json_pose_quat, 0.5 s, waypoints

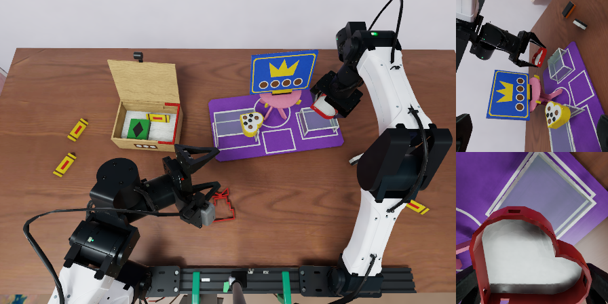R 453 -247 128, 2 2 -100, -69 -72 -3, 68. L 220 60 279, 46 -85 -26, -50 -1 -86, 88. Camera 67 36 793, 35 -1 -94, 0 -100 1
{"right": {"position": [0.453, -0.247, 0.128], "rotation": [0.012, -0.928, 0.372, -0.005], "gripper": 0.068}, "left": {"position": [0.220, 0.060, 0.279], "rotation": [0.009, -0.366, 0.704, -0.609], "gripper": 0.088}}

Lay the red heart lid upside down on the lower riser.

{"right": {"position": [0.454, -0.251, 0.121], "rotation": [0.001, -0.927, 0.375, 0.003], "gripper": 0.027}, "left": {"rotation": [0.009, -0.365, 0.704, -0.609]}}
